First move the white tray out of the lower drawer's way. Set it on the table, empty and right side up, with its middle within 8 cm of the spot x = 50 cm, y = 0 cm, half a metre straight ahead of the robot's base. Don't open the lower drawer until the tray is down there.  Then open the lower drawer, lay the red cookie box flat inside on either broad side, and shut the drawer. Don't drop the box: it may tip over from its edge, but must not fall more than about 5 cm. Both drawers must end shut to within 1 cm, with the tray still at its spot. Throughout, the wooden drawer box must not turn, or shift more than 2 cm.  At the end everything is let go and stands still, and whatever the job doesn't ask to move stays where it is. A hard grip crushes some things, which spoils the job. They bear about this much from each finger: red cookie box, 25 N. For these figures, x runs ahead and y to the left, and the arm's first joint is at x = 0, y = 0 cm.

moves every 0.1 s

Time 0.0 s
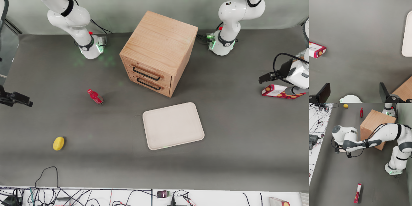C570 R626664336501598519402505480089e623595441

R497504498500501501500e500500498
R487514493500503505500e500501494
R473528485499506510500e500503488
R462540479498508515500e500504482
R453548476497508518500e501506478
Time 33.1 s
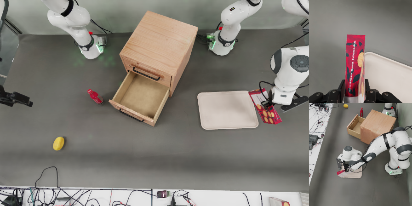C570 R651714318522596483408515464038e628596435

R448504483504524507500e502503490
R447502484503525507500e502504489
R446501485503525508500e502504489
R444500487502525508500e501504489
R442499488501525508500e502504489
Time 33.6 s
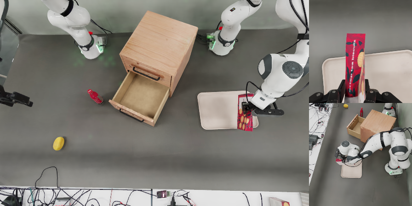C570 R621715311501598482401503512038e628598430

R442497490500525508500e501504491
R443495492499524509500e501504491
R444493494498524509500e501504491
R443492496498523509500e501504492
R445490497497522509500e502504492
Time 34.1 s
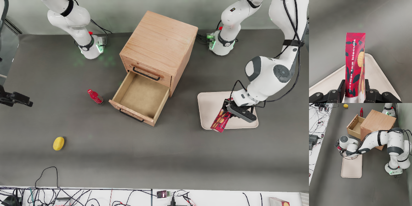C570 R590711307479596484417491555038e628600425

R447489498496522509500e502504492
R450487500496521509500e502503493
R452486502496520509500e501503494
R454485502495518509500e501503494
R457486503495517509500e501503494
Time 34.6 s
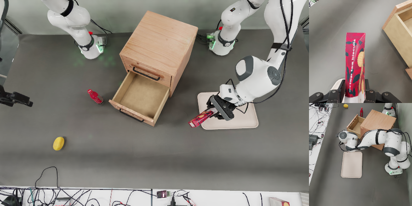C570 R566705308460591487443487581038e628602422

R460486504494516508500e502503495
R464486503495514508500e502503495
R468486504495512507500e501502496
R472487504495511507500e501502496
R476488504496509506500e502502497
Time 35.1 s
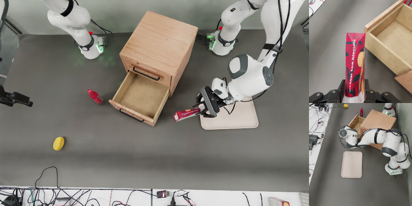C570 R546697311445583491470490595038e628603419

R481489502497507505500e501502497
R485492502497506504500e501502497
R488494502498504503500e501501498
R493497501e501501499
R498498499e501501499
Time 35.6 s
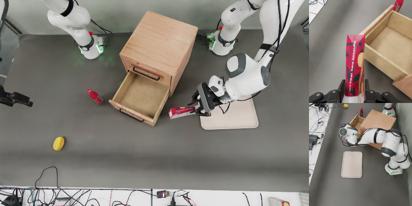C570 R539694312441580492477493597038e629603419

hold
hold
hold
hold
hold
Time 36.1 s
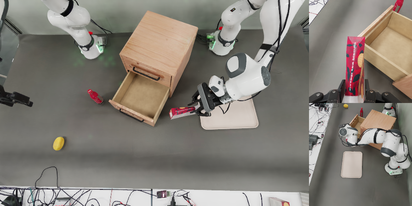C570 R539694312441580492477492597038e629604418

hold
hold
R489500501501506499500
R478499502502511497500
R468498501504513496500
R468497500504513495500
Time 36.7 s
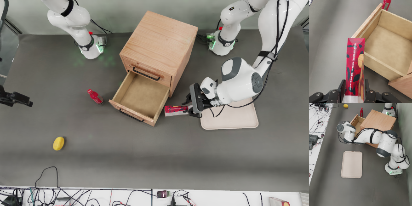C570 R529693313443582504493490599038e627609410

R467497504504513496500
R468498505504511497500
R469499508505509498500
R468498509505508499500
R468498510505507500500
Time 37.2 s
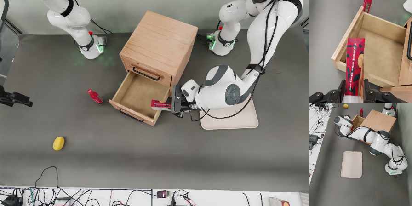C570 R512693318448583521510482598038e619619399

R469499511505506499500
R470499513506505499500
R469498514506504499500
R470498516506502499500
R471499518507501498500
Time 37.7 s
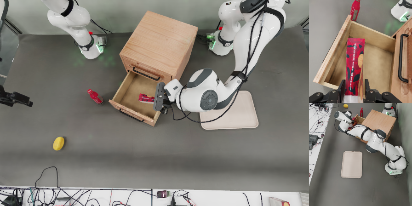C570 R495692326451580533516471594038e609628393

R471499519507501498500
R471500517506501499500
R471502517505501499500
R472503518505501498500
R472504519505500498500
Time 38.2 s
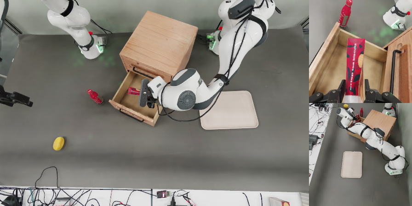C570 R482693335453578542516461591038e599635391

R472505518505500499500
R478512519505501499500
R482518520506501499500
R492525518506500499500
R499528516506500499500
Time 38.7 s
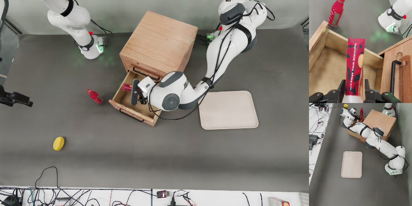C570 R471704346455574551515450586038e592642390

R505529515505500499500
R504529516505500500500
R503529516505500500500
R504530516506500500500
R503530515505500500500
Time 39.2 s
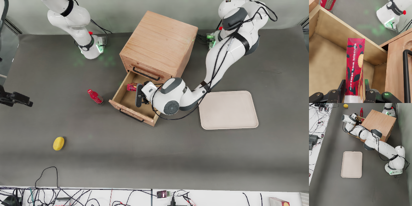C570 R474720354456569558514442580038e595645388

R503530515505501500500
R503528515505501500500
R503527514505500500500
R503520511
R502512508
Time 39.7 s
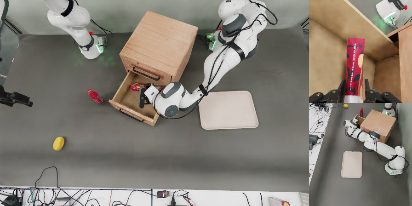C570 R476734360457565563513436576038e596650385

R501506505
R501507505
R501504503
hold
R500500500501501500525
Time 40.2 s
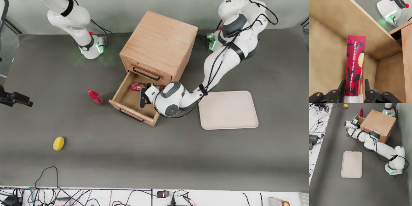C570 R476736361457565562513436576038e597650385

R499501499501501500525
R499502498500500500523
R499503498500500500514
R500502498500500500505
R500502497
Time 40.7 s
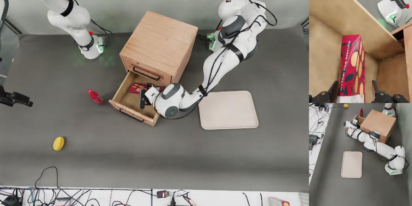C570 R476737360457565563513436575064e596651385

R503495493
R508488488
R511483485
R512483485
R508480483499498499500
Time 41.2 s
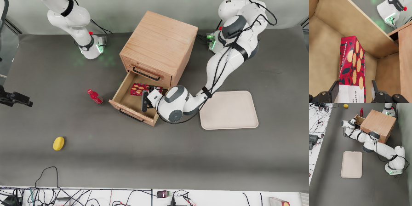C570 R480732354457565563513436575063e597651385

R506476480497495499500
R502468477494490499500
R497465476493487499500
R495465477493486499500
R495466476493485498500
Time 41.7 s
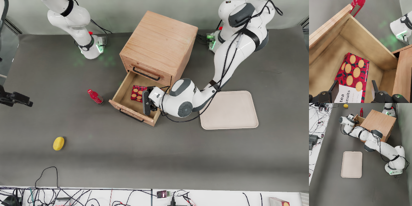C570 R479715340447571547497444583063e601640388

R498481487496491499500
R501496500
R500505502
R500502499
R499497500
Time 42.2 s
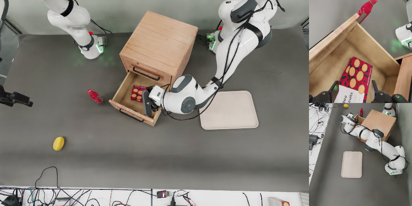C570 R479711336444573540490447584063e602636390

R500499502
R500500501
hold
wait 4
R501501492500496500460
R502502483501491500460
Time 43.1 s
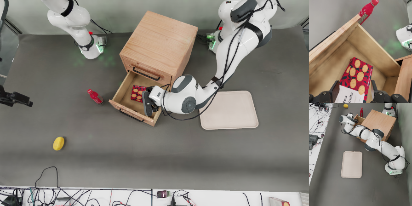C570 R479711334443573538486446583056e603635390

R504503474501485500460
R505503471501483500461
R505503469501482500470
R504503468502482499479
R500505466504482499488
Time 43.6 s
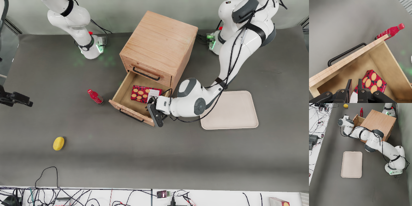C570 R482712318434573520460444572014e604636390

R497505466505483499500
R490506467507485499500
R486508467509487498500
R484511471509490498500
R486515473508491498500
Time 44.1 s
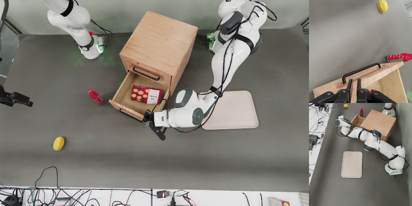C570 R477716302432572514443436551012e595647387

R493522485505494498500
R499526495
R503524504
R505520506
R505511511
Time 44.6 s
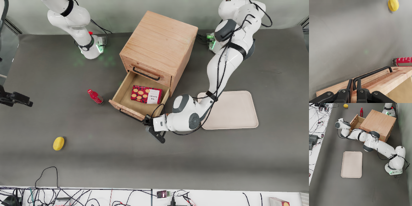C570 R477728301433573513440436547012e593654386

R506502513
R510500521504500499500
R512500525507500498500
R514500530509500496500
R516500533510500495500
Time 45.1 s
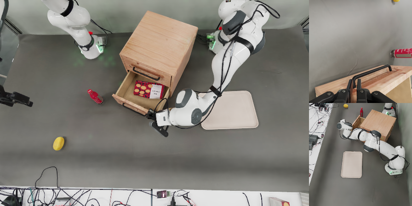C570 R482728313436574521437434541012e599644387

R517499534511500495500
R516499534511500495500
R516499533511501495500
R515499533510501495500
R515498533511500495500
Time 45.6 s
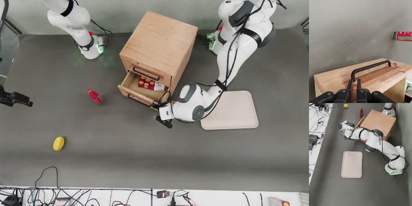C570 R490728328442574534432433529012e603636389

R516498534511500495500
R516498534511500495500
R516498533510500495500
R515498534510500495500
R516498534511500495500
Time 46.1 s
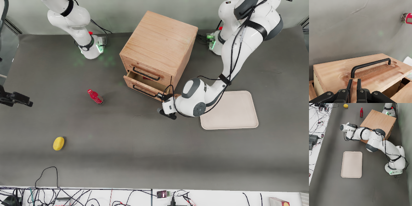C570 R499727346450571549424436515012e607628393

R514498531510500495500
R513498528508501496500
R508498519504501498500
R505498512
R503499508
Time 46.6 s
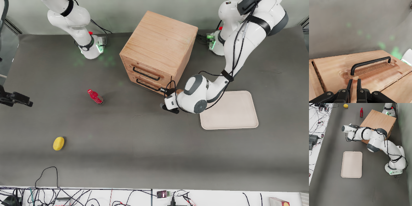C570 R504726356453569556422439510012e609625395

R503500510
R502500507
R500500503
R500500502
R500500502
R498493492
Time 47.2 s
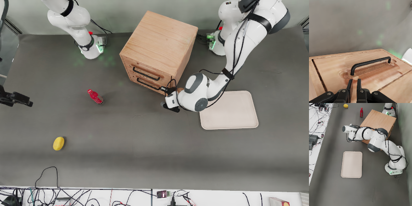C570 R505726357453569556422439510012e610623396

R496486482
R496478473501500500540
R498476473501500499540
R503470476500500499540
R506465479499500499540
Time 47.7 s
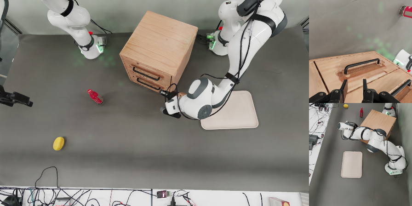C570 R504712345453568556422438509036e609626394

R508464482500500499540
R508466482500500499540
R504482489500501500540
R501497496500500500532
R498506501501500499523
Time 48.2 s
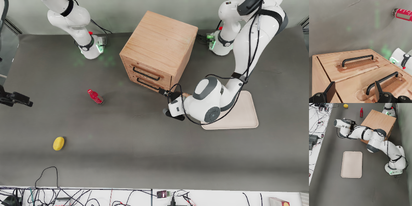C570 R507702340453568556422438509078e610626394

R498502499500500500514
R499499498499500500506
hold
hold
hold
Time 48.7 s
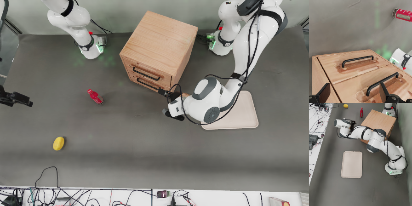C570 R507702340453568556422439510089e609626394

hold
hold
hold
hold
hold
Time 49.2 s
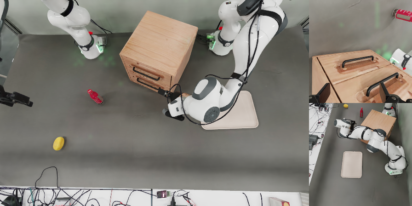C570 R507702340453568556422439510089e609626394

hold
hold
hold
hold
hold
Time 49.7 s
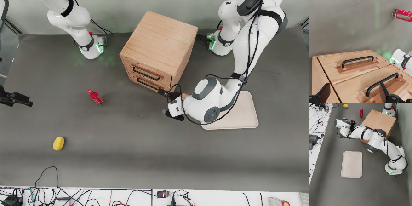C570 R507702340453568556422439510089e609626394

done
